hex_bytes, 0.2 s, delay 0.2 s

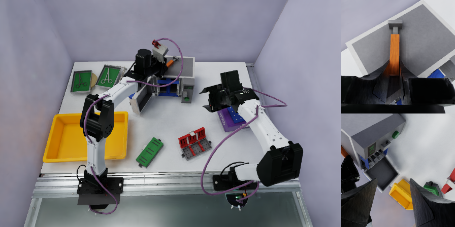R 165 754 506, -24 80 55, 25 60 -76, 58. L -17 763 708, 60 32 74, 78 0 -63, 16. Camera 956, 1 87 49, 100 -1 0

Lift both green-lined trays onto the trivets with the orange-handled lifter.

8008008008008008004CB8008008007FD7FB80790B
